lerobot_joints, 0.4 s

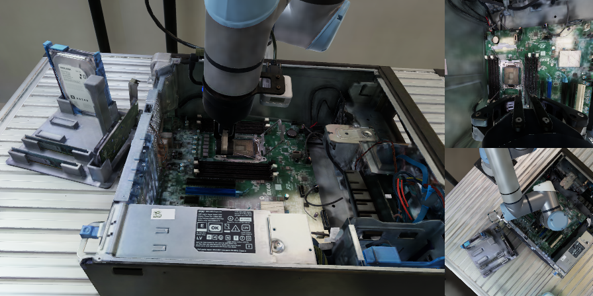R joints 62 -89 130 -121 -96 65, 360 -73 72, -21 2 -98, 98 -4 -21, 14. Camera 762 -104 473, -70 5 -71, 2 100 6
{"j1.pos": 61.9, "j2.pos": -89.3, "j3.pos": 130.4, "j4.pos": -121.4, "j5.pos": -96.0, "j6.pos": 64.6, "grip.pos": 16}

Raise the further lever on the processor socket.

{"j1.pos": 62.1, "j2.pos": -89.6, "j3.pos": 130.2, "j4.pos": -120.9, "j5.pos": -96.0, "j6.pos": 64.8, "grip.pos": 0}
